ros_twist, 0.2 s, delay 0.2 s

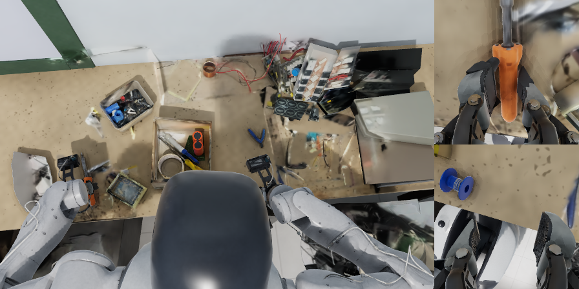R 312 -148 118, 35 29 -89, 41 -90 -13, 65. L 291 442 17, 29 11 -95, 36 -93 0, 19. Camera 68 -15 1306, 31 1 -95, 7 -100 1

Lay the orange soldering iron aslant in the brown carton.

right_twist: {linear: {x: 0.000, y: 0.000, z: 0.000}, angular: {x: 0.00, y: 0.00, z: 0.00}}
right_gripper: {position: 0.066}
left_twist: {linear: {x: 0.009, y: -0.016, z: 0.234}, angular: {x: 0.01, y: 0.00, z: -0.09}}
left_gripper: {position: 0.000}
